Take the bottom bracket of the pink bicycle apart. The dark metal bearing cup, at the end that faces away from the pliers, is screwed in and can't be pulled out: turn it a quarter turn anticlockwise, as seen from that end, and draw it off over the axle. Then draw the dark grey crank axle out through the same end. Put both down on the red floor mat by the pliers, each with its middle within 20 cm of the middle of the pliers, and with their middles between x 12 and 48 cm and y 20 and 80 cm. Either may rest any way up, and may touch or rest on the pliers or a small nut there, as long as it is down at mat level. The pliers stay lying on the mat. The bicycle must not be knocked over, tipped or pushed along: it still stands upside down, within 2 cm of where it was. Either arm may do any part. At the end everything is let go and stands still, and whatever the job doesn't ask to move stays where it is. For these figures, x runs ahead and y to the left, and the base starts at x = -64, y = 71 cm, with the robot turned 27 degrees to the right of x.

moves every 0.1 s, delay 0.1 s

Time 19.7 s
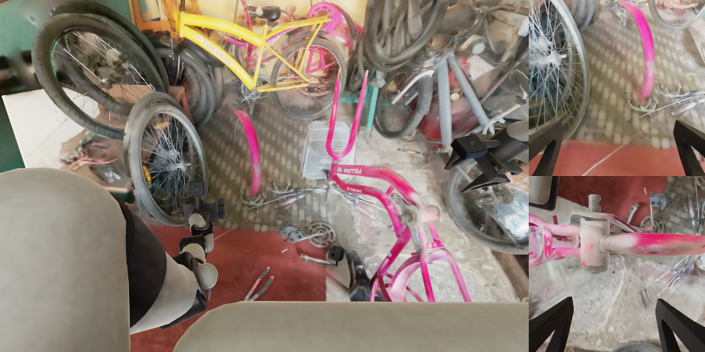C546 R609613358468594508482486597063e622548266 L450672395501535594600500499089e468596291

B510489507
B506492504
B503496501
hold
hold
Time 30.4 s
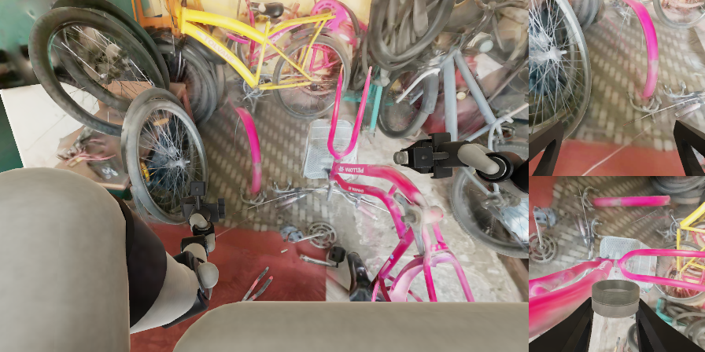C546 R585616381453564561493428570032e616571264 L451672395500534594600500500089e469595291

R462499508496506501490
R461498507496505502490
R474497505498503502490
R474497506498504501490
R469499507496506501490
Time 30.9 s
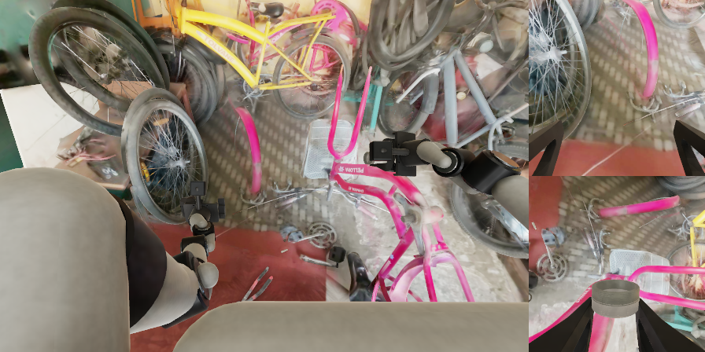C546 R569618384456568559502435576032e611576267 L451672395500534594600500500089e469595291

R458497507496505502490 L500500501
R471495505499503502490
R475496507499504501490
R471500508497506501490
R458500507496505503490
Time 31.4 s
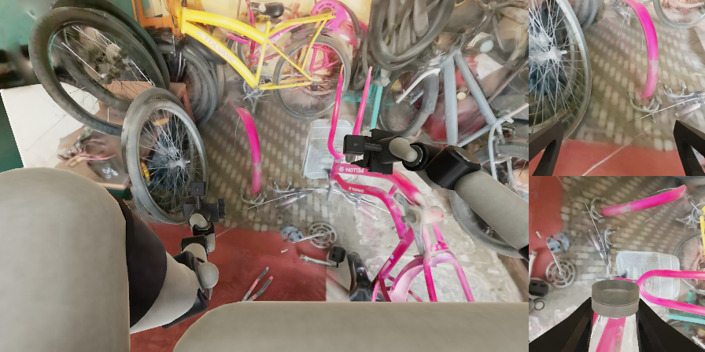C546 R556619386461571558510441580032e606581272 L451671395500534594600500500089e469595291

R471497506498503502490
R475498507498504501490
R473505507496507501490
R465506506495506503490 L500501500
R469515503494507503490
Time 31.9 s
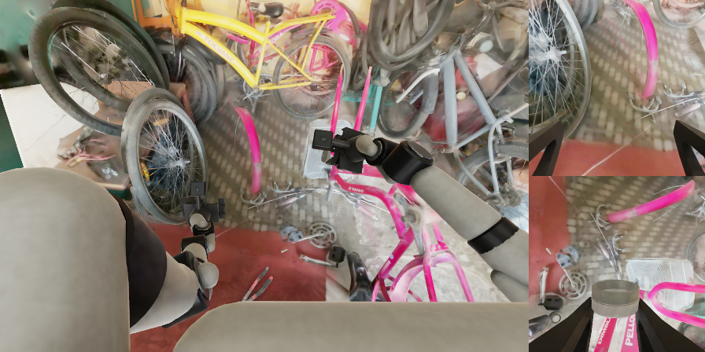C546 R540622387463574556519447583032e597585279 L451671395500534594600500500089e469595291

R478523503494510502490
R484520503496508502490
R488524500496507503490
R495530498496509502490 L499502500
R498538496495510502490
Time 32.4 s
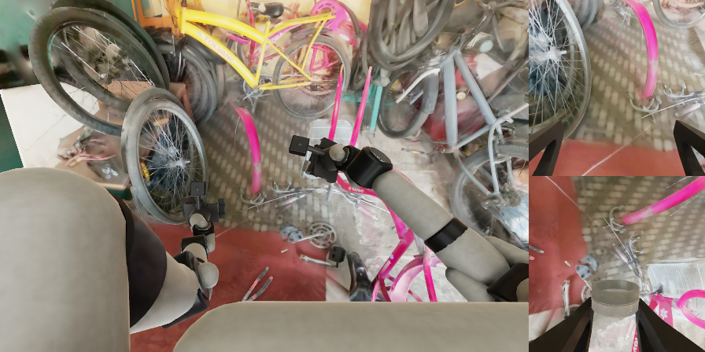C546 R530632387466578552531457585032e586590283 L451671395500534594600500500089e469595291

R498526497497506502490
R497525497496506502490
R497530497496508502490
R497536497495510502490
R498527496496507501490
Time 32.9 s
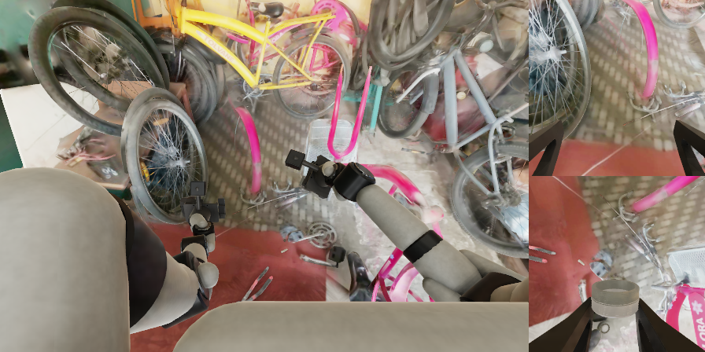C546 R529647385470582549543466584032e579595282 L451671395500534594600500500089e469595291

R499526496496507501490
R500530498496509502490
R499536498495510502490
R497527495497506501490
R496526495497506502490 L500508500
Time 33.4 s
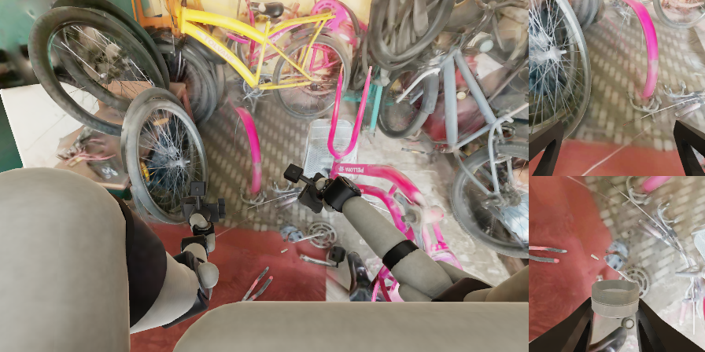C546 R529662382473585545554475580032e571599282 L451671395500534594600500500089e469596291

R497529498496508502490 L500514500
R497538497495509502490 L500519500
R497528497497506501490 L500515500
R498529497497507501490 L500518500
R499533497495508502490 L500521500
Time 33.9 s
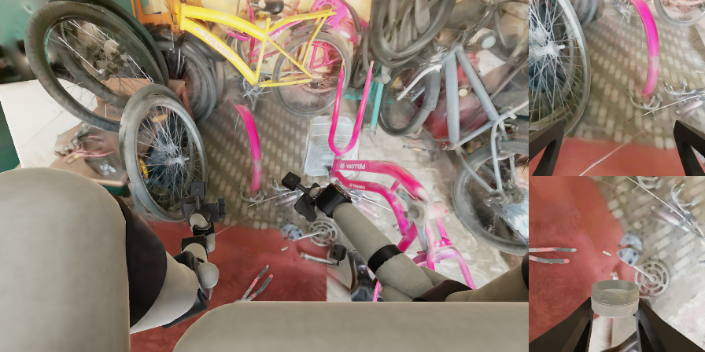C546 R527670381475587542563481575032e565600282 L451671395500534594600500500089e469596291

R497541495494509503490e488526506 L500526500
R498531496496506501490 L500521500
R498530497497507501490 L501521499
R498532498496508501490 L501523500
R495539495494509502490 L500526500
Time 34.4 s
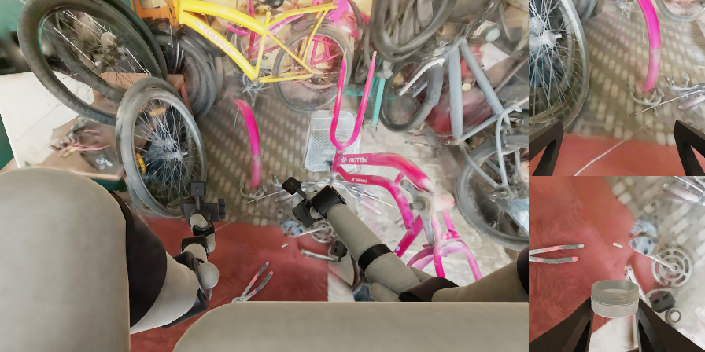C546 R527676378477590538572490568032e560600283 L451672395500534594600500500089e469596291

R496530496496506502490 L500521499
R497529495498505501490 L501521499
R496532493498505501490 L501523500
R493539490497506501490 L500527501
R496532490497504501490 L501521500
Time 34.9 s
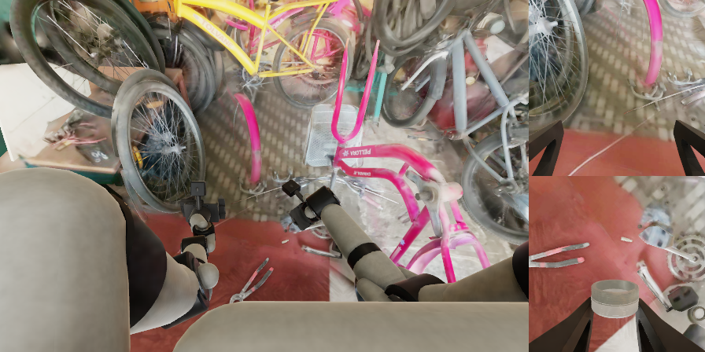C546 R525680376478591535579496562032e555600284 L451672395500534594600500500089e469595291

R495531489498502500490 L501519500
R495532488499502500490 L501519500
R492536487 L501521501
R494529489 L500517500
R495530487 L500516500
